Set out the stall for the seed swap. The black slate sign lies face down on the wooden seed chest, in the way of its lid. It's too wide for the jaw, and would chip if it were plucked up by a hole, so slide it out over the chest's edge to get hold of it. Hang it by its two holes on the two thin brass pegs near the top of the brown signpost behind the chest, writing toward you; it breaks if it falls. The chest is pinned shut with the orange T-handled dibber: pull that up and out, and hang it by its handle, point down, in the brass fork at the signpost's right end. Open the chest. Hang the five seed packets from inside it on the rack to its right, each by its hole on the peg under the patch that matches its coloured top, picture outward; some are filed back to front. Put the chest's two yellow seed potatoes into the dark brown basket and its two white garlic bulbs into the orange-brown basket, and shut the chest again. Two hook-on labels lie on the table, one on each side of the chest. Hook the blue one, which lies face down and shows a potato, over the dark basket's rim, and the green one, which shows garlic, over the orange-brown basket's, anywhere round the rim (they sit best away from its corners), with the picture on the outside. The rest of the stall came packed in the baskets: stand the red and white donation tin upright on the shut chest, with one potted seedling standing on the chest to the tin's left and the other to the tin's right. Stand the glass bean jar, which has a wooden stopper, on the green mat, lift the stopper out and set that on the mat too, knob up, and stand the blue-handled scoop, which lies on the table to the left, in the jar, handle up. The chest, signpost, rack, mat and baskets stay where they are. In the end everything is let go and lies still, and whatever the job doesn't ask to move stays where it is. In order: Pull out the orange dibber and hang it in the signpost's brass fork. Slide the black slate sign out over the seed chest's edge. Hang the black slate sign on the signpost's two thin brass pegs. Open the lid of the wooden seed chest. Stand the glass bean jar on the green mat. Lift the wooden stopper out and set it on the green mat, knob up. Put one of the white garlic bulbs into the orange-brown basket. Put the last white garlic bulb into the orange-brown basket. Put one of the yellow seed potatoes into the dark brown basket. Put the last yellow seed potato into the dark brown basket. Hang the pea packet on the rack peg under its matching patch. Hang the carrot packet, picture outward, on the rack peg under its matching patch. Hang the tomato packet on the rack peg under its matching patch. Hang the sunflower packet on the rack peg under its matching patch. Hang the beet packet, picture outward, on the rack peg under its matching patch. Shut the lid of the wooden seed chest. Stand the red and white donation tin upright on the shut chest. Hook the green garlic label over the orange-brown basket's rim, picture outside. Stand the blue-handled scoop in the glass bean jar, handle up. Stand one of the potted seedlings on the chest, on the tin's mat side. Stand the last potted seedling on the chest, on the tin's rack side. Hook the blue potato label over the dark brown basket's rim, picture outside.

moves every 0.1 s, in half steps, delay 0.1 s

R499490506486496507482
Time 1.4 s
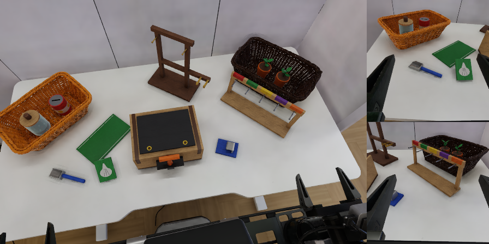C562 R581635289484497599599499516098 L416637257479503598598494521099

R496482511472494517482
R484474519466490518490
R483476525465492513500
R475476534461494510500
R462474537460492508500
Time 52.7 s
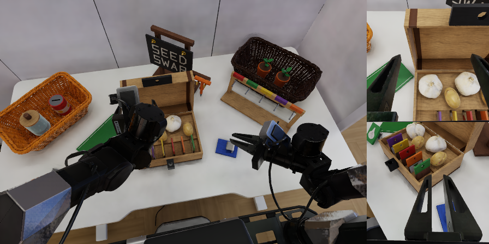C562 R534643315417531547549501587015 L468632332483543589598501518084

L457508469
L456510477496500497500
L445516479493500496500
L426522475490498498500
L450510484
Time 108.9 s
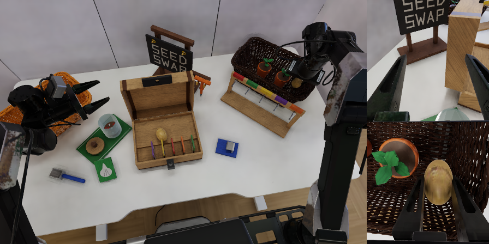C562 R603667380514595526587501450031 L440641352583506556556500417071

R502532498
R502524500498500500490
R502520500
R502516500
R502520498
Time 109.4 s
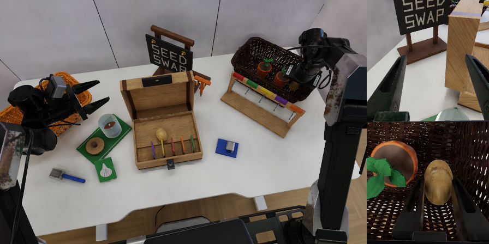C562 R603672381514595527587501450031 L440641352583506556556500417071

R502520498
R504520501
R502514498
R502508498
hold
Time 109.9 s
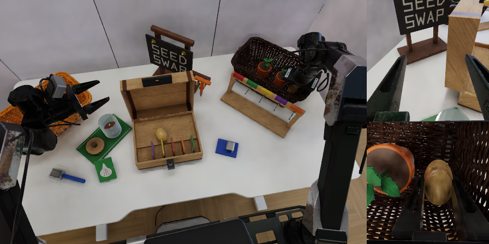C562 R604676381514595526587501450031 L440641352583506556556500417071

hold
hold
R500502500498500500514
R500502500498500500510
R500502500500500500508
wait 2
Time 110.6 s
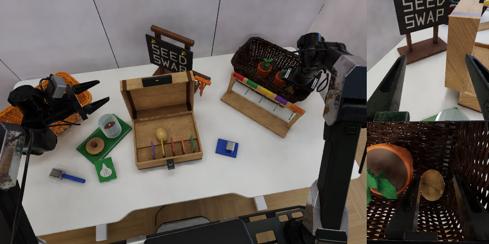C562 R604676381514596526587501450040 L440641352583506556556500417071

hold
hold
hold
R490462488
R480426478
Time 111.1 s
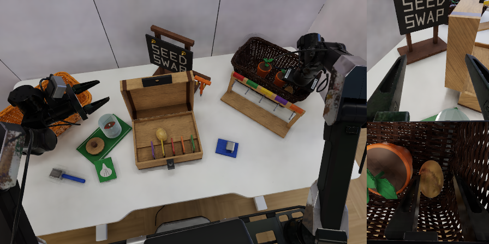C562 R604676380514596525587500450040 L440641352583506556556500417071

R451408470502492500500
R424410472506482499500
R417438469504480499500
R427458467502482500500
R435466468502484500500
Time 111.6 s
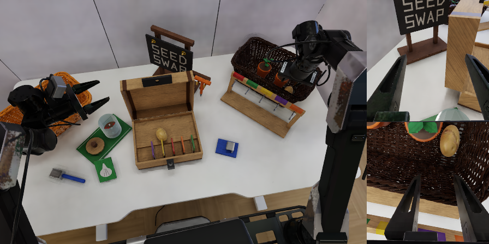C562 R590659373511595528591501459040 L440641352583506556556500417071

R455478479502488500500
R453482480502488500500
R440484475502486500500
R426484471502482500500
R447488479502486500500
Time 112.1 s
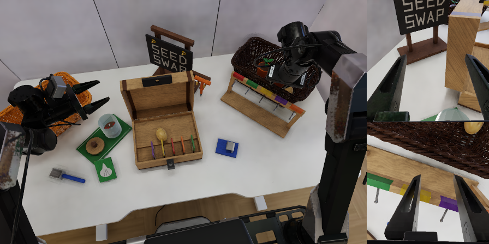C562 R577654367508595530595501470040 L440641352583506556556500417071

R451492480502488500500
R442496476502486500500
R429496469504482501500
R448496477504486501500
R450498476502488500500
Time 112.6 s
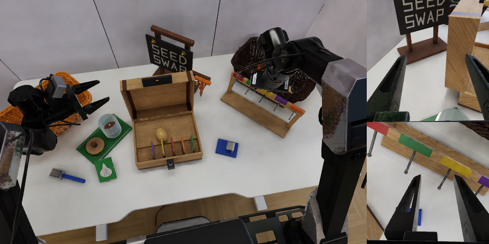C562 R563653362504595532599502483040 L440641352583506556556500417071

R440500475502486500500
R427502469502482500500
R449500477502486500500
R451502478502488498500
R442504476504486499500
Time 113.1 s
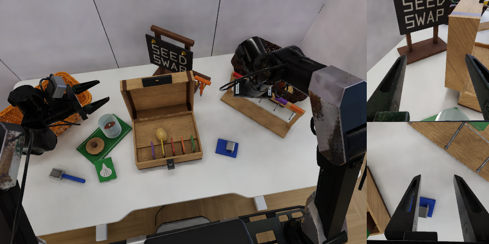C562 R550653356500594533600502494040 L440641352583506556556500417071

R427506469504482501500
R449504477502488500500
R453504478502488500500
R442506476502486500500
R429510469502482498500
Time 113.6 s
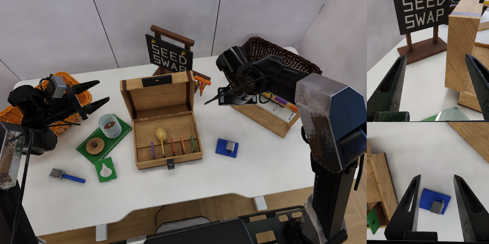C562 R537655350495594535600503506040 L440641352583506556556500417071

R448506477502486498500
R451508480502488500500
R441512478502486500500
R428514471502482500500
R448512477502488500500
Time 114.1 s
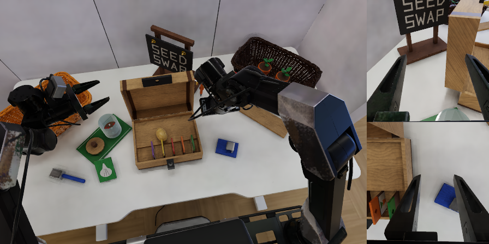C562 R522656344491593536598502519040 L440641352583506556556500417071

R449508481504488501500
R441508478502486498500
R428514471502482498500
R447510479502488500500
R449510479502488500500
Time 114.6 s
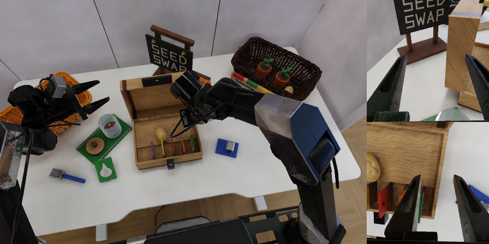C562 R508659338487592536595502531040 L440641352583506556556500417071

R441510478502486500500
R432512472502484500500
R448510477502488500500
R459508481502490498500
R462506484502490498500
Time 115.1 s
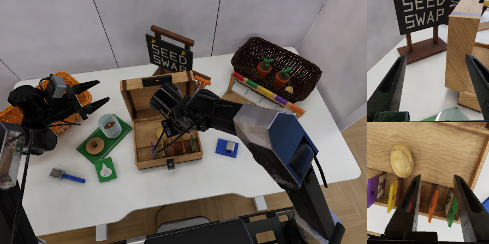C562 R495661333482592536591502541040 L440641352583506556556500417071

R466508485500492498500
R470508486500492500500
R476506489500494500500
R479504492500496500500
R481502492500496500500
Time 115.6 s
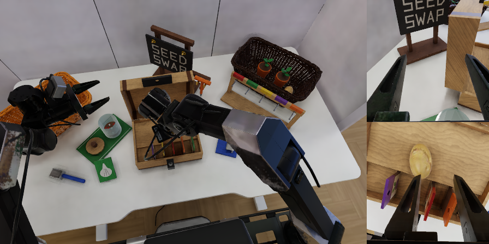C562 R489662330480591535589501546040 L440641352583506556556500417071

R483504492500496500500
R485504493500496500500
R486504491500494498500
R489504494
R493502496
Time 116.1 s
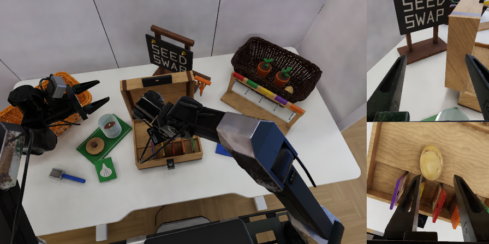C562 R485662329479591535587501549040 L440641352583506556556500417071

hold
hold
hold
hold
R495518503500500500506
R492532509500500500506
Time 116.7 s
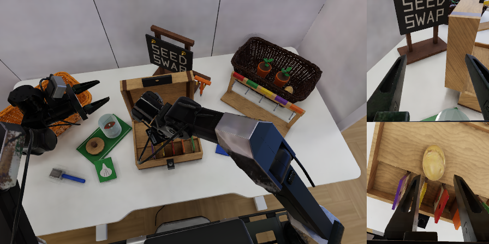C562 R485663329479591535587501550041 L440641352583506556556500417071

R494538511
R496534509
R496524507
R496518507
R499516506
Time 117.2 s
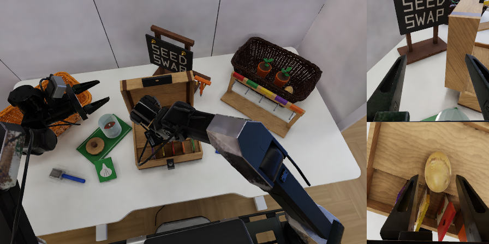C562 R482669330479591535586500550045 L440641352583506556556500417071

R501518506
R501518506
R498518508
R499512506
R501506504
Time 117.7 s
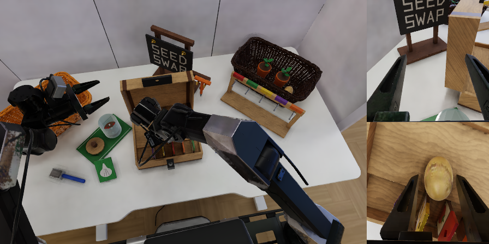C562 R482673331480592535586500550045 L440641352583506556556500417071

hold
hold
hold
hold
hold
hold
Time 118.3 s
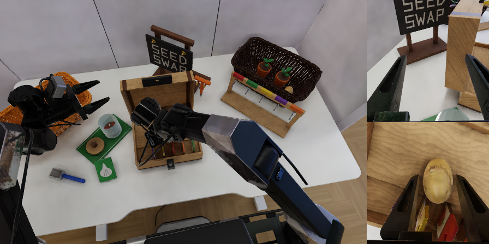C562 R482673331480592535587500550045 L440641352583506556556500417071

hold
hold
R500500500500498500460
R500500500500498500460
R500500500500500500469
R500500500500500500470
